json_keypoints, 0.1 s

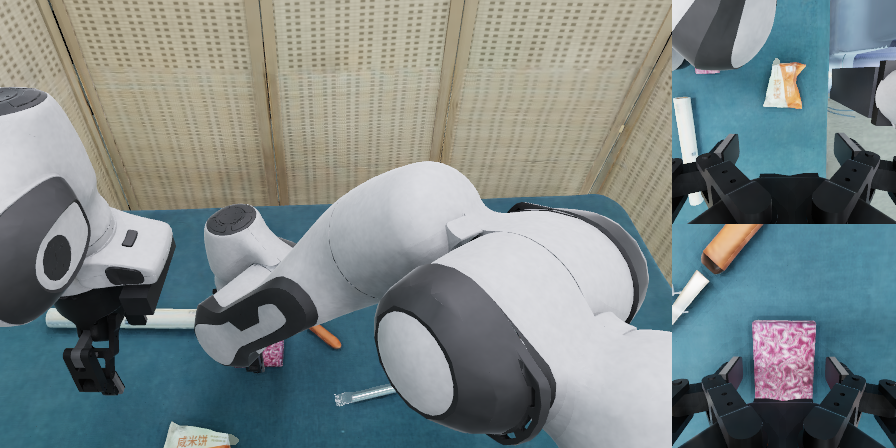R 504 160 21, 0 -1 -100, -100 -6 0, 74. L 323 259 306, -4 -1 -100, -100 -3 4, 85. Camera 17 1 835, 70 3 -71, 3 -100 -1
{"right": {"points": [503.3, 160.7, 141.4, 550.5, 163.1, 21.5, 456.5, 157.1, 21.3]}, "left": {"points": [327.6, 260.3, 425.5, 270.1, 257.8, 307.8, 374.9, 261.0, 303.4]}}

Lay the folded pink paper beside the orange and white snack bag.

{"right": {"points": [503.2, 161.1, 135.2, 547.2, 163.3, 15.3, 459.6, 157.7, 15.2]}}
